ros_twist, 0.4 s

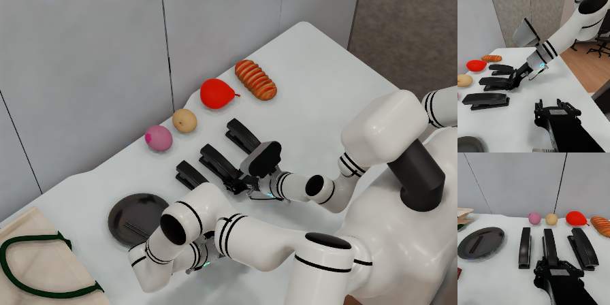R 448 -14 15, 77 6 -64, 8 -100 1, 31. L 291 88 41, -2 -77 -64, -100 3 0, 47. Camera -230 621 1426, 43 -39 -82, -68 -74 0

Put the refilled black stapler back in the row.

right_twist: {linear: {x: 0.000, y: 0.000, z: 0.001}, angular: {x: 0.01, y: 0.01, z: 0.00}}
right_gripper: {position: 0.048}
left_twist: {linear: {x: 0.000, y: 0.000, z: 0.000}, angular: {x: 0.00, y: 0.00, z: 0.00}}
left_gripper: {position: 0.048}
